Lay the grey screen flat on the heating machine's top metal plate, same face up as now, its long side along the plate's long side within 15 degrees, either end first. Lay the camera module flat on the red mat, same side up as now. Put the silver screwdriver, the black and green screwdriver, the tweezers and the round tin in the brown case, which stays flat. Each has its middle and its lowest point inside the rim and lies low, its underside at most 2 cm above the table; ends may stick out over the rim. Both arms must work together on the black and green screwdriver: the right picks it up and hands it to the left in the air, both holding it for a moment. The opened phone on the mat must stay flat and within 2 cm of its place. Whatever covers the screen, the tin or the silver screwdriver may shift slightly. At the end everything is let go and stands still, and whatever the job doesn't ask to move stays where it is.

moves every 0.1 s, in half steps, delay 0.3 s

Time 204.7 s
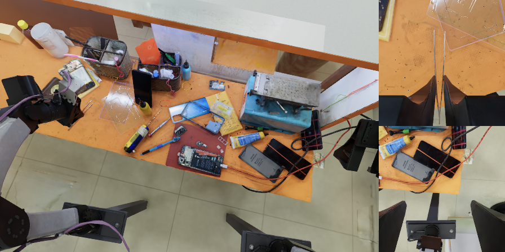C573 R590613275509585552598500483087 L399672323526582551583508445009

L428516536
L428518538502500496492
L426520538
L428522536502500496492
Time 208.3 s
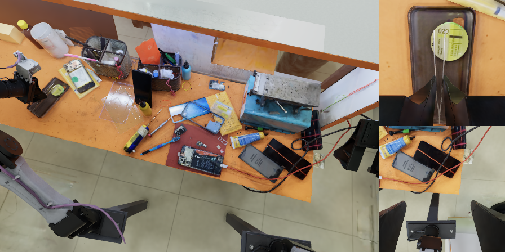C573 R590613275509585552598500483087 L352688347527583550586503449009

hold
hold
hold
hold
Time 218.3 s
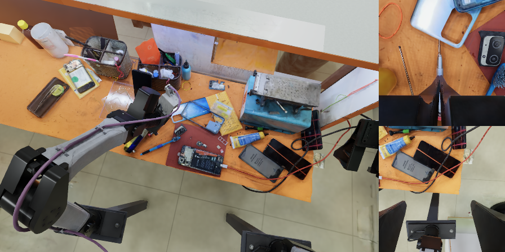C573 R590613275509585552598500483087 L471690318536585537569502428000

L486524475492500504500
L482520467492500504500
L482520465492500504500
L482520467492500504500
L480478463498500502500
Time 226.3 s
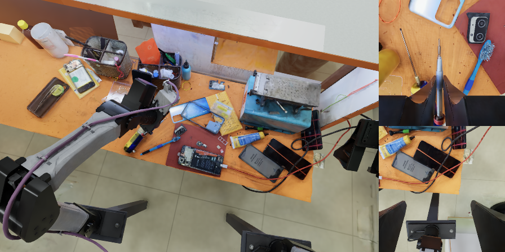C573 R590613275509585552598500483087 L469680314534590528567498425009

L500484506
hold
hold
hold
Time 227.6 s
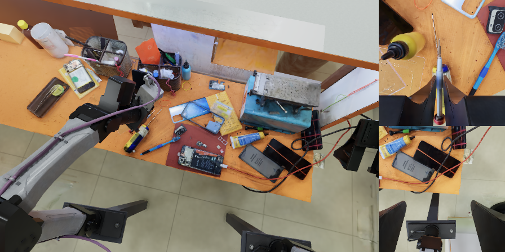C573 R590613275509585552598500483087 L458672316533586539572503431009

L449514481500504494492
L443520481498504494492
L425520480500500494492
L451518481
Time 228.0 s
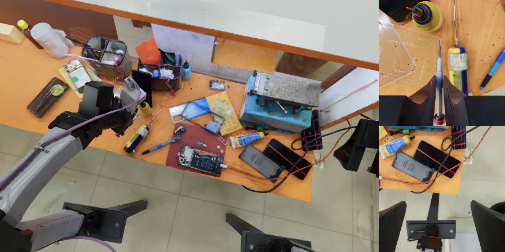C573 R590613275509585552598500483087 L446671314532585542576504435009

L453518485500506496492
L445520491498506496492
L427522492498502496492
L453522489498506496492
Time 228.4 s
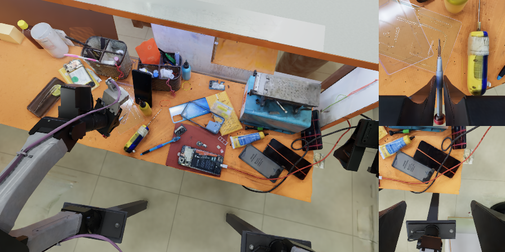C573 R590613275509585552598500483087 L434671313531583546578505438009

L458522495498508496492
L452524501496508494492
L434524508496504494492
L459520511498506494492
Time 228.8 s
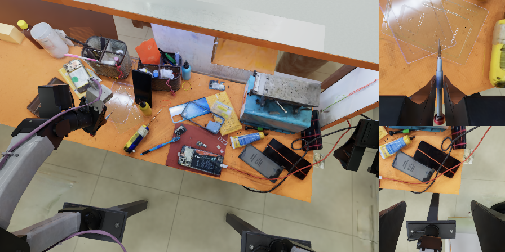C573 R590613275509585552598500483087 L422671315529582549581507441009

L459512520502508496492
L454510529502508496492
L436514536500504496492
L459516524500506496492
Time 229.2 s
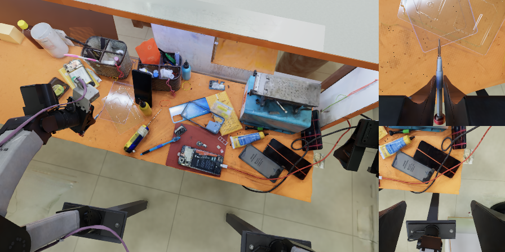C573 R590613275509585552598500483087 L411673316528583549582506443009

L459516524500508496492
L452514531502506496492
L434514540502504496492
L457516525500506494492
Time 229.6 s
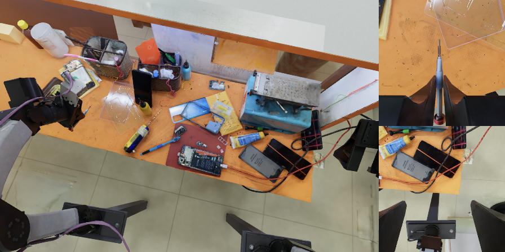C573 R590613275509585552598500483087 L401673321526583550583508444009

L460518526502506494492
L454518531502506494492
L436518538502502494492
L457520525500504494492
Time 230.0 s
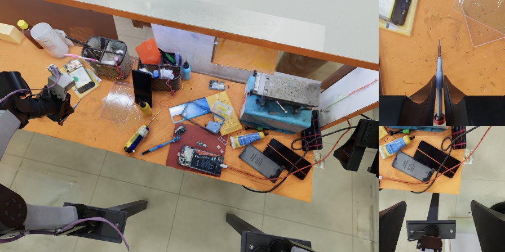C573 R590613275509585552598500483087 L391672326524582552584510446009

L458520527502504494492
L452520531502504494492
L434522538502502494492
L457524525500504494492
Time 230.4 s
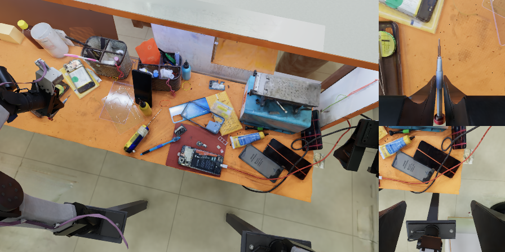C573 R590613275509585552598500483087 L380672331522582553584511448009

L458524527502504494492
L452522531502504494492
L434524538504502494492
L455526525502504492492
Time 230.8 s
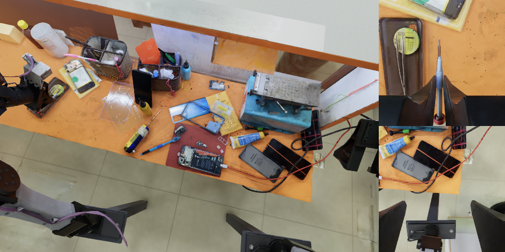C573 R590613275509585552598500483087 L370673336520581555585513449009

L467546520497504490492
L477560517495506488492
L475568518493504486492
L482564507493504486492
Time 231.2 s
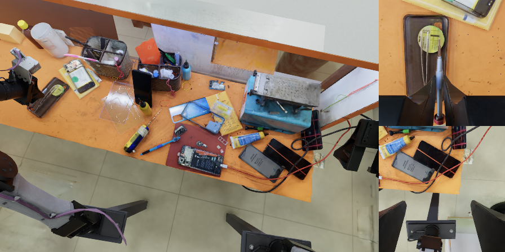C573 R590613275509585551598500483087 L360673341518581556586514451009

L494556504493504488492
L504550502495504488492
L510550499495504488492
L512552497495504486492
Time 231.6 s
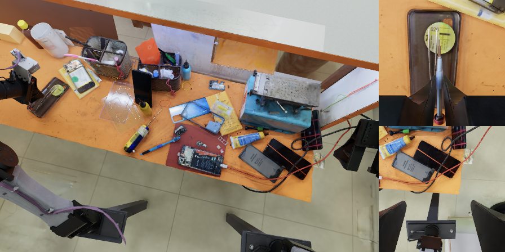C573 R590613275509585551598500483087 L355679343520582553587511451009

L512550497495504486492
L512550497495504486492
L512548497495504488492
L510546497495504488492
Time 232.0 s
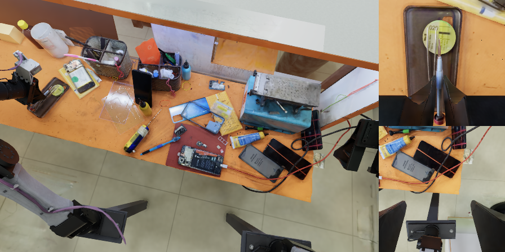C573 R590613275509585551598500483087 L355682343521583552587508451009

L510542497495504488492
L510538497497504488492
L510534497497504490492
L510530497499504490492
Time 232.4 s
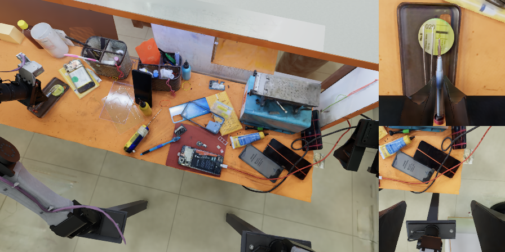C573 R590613275509585551598500483087 L355685343522584550587506451009

L510530497499504490492
L510530497499504490492
L508526498500504492492
L506518498500502494492
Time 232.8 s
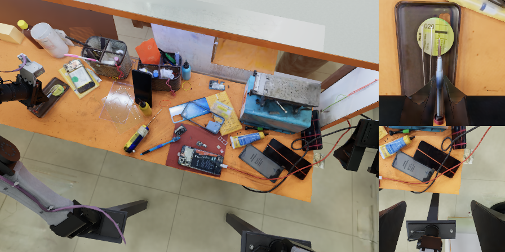C573 R590613275509585551598500483087 L356686343523584549587505450009

L504508500
L502504500
hold
L500504498
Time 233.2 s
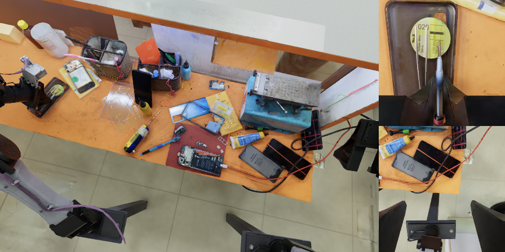C573 R590613275509585551598500483087 L357689343527583549586502449009

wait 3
L500502498498500500514
L500502498498500500507
L500502500498500500505
hold
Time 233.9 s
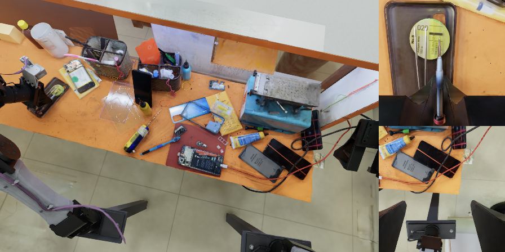C573 R590613275509585551598500483087 L357690343527583549586502449010

hold
hold
L500496500
L498496502
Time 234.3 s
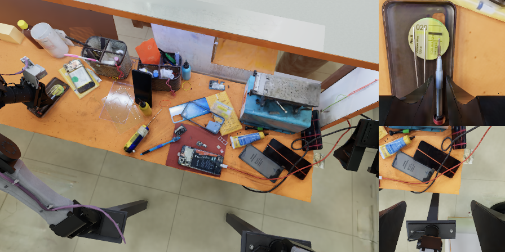C573 R590613275509585551598500483087 L357690343528583549586501449016

L498496502
L494452508510500507500
L491410513517500513500
L493414510517500513500
L493420510515500513500
L494440508513500509500
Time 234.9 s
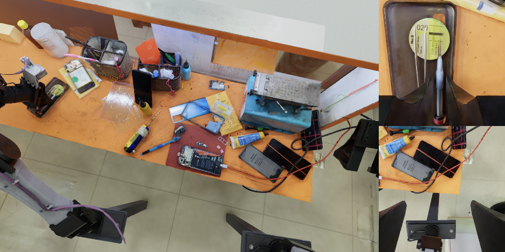C573 R590613275509585551598500483087 L357690343528583549586501449016

L496460504508500506500
L496464504506500506500
L496464504506500506500
L496466504506500506500
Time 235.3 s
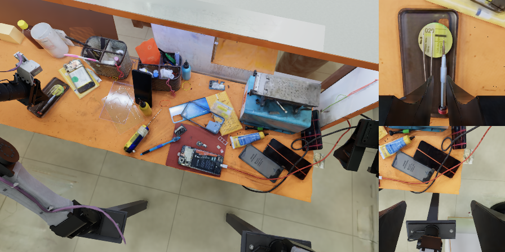C573 R590613275509585551598500483087 L356684344525582552586506449016

L498470504506500506500
L498484502
hold
L500510498
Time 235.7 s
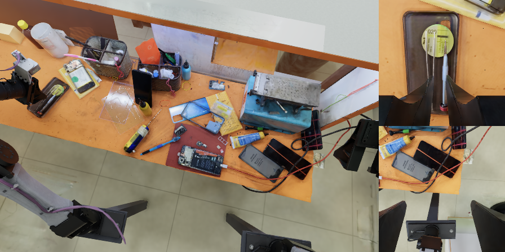C573 R590613275509585551598500483087 L356680344524581554586508449016

L500510498
L502510498
L502510498
L504510498
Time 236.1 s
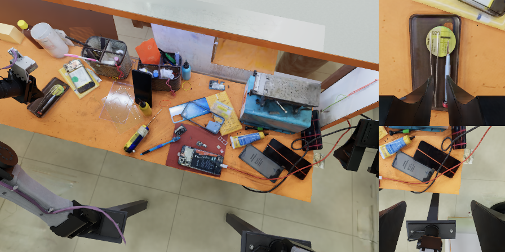C573 R590613275509585551598500483087 L355678345523580555586510449016

L504510498
L504510496
L504510496
L502508498
L500504500
hold
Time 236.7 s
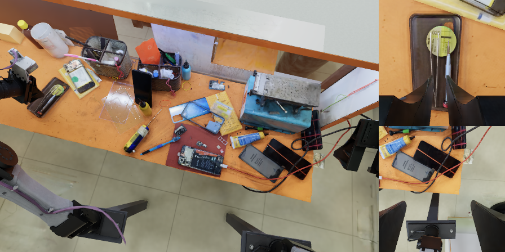C573 R590613275509585551598500483087 L355678344523580555586510450016

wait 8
L527498488502502496500
L555492475504506494500
L578478463506508492500
L563452482512506495500
L570438490516508495500
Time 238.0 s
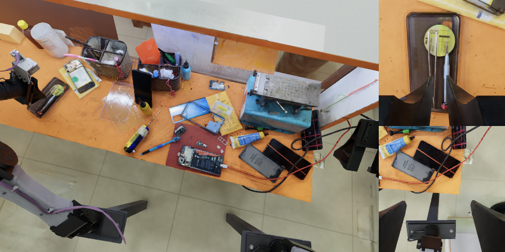C573 R590613275509585551598500483087 L357681343524581554586509449016

L577446481513508491500
L590454469511508487500
L569458482511506489500
L569458482511506489504
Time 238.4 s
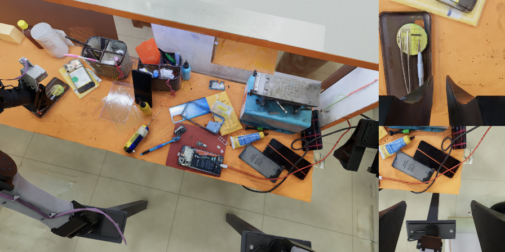C573 R590613275509585551598500483087 L366680337527580554584508447016

L575460475513506489500
L592458466511508487500
L571458480511506489500
L569460482511506487500
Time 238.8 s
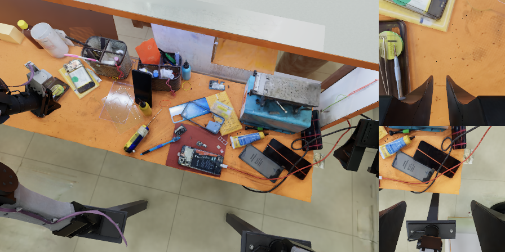C573 R590613275509585551598500483087 L376677332531577555583507444018

L575464473511506487500
L592464464509508485500
L571464478509506489500
L569464478511506487507
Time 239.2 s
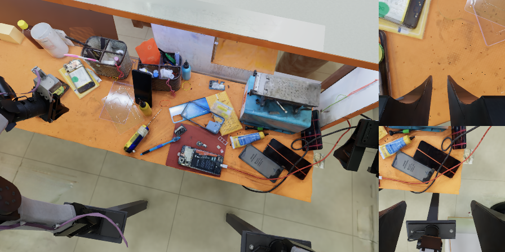C573 R590613275509585551598500483087 L386674328535574557581506442019

L574470469509506487507
L590468461509508485500
L569466476509506487500
L569468476507506486500
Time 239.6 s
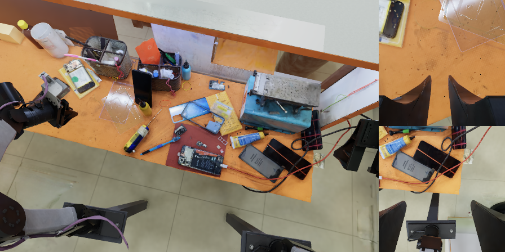C573 R590613275509585551598500483087 L396671323539571558580505440024

L576472471507506486500
L592472462507508484500
L568472472507506486500
L569474474505506486500
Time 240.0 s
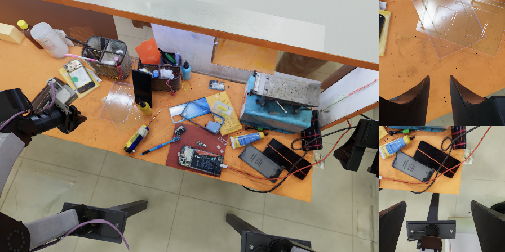C573 R590613275509585551598500483087 L407668318544568559578505437026

L579478475505506486500
L594474468507508484500
L567478476503504486500
L565482478501504486500
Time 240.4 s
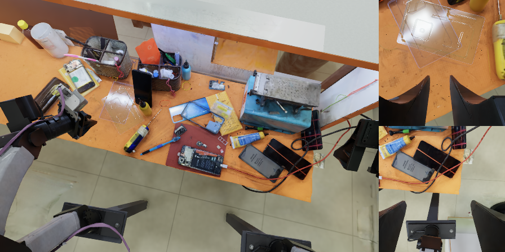C573 R590613275509585551598500483087 L418665314549563560575504434026

L573484482501506486500
L589482477503508486500
L561486482501502488500
L559488484499500488500
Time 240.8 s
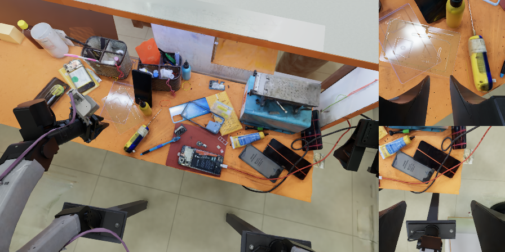C573 R590613275509585551598500483087 L430662312556558560571503430026

L566490490501502488500
L581486489503504488500
L555492489499500490500
L556492491497500490500
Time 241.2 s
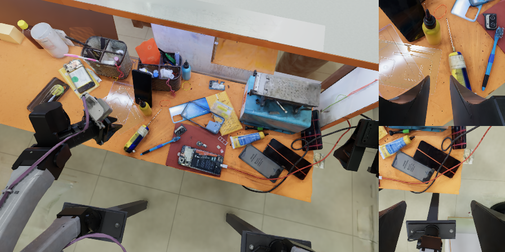C573 R590613275509585551598500483087 L442659310562552558567503426026

L564490496501502488500
L582488495503506488500
L554502493495502490500
L554506493494500492500
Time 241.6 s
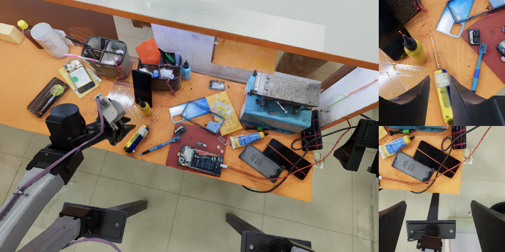C573 R590613275509585551598500483087 L454656310567547557564503423026

L562502498497502490500
L580498497499506488500
L554502499498500492500
L554498499498500492500
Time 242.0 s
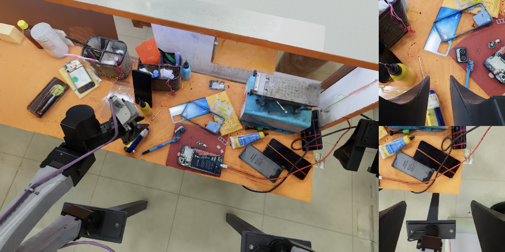C573 R590613275509585551598500483087 L466654310573541555559502419026

L564490504501502490500
L580486503503506488500
L558484505501502490500
L561474510503502490500
